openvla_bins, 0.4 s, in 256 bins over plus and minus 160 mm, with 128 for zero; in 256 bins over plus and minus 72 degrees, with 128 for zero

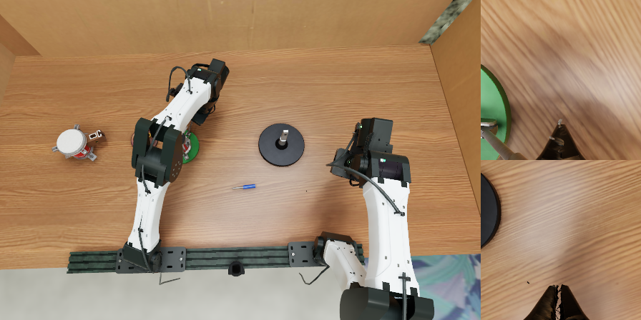R 286 16 764, 10 1 99, 95 29 -10, 0. L -151 -153 958, -34 17 92, 47 -82 33, 0. Camera 907, -1 -32 -95

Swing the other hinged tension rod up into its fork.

128 128 128 128 128 128 0 120 140 108 128 129 128 0
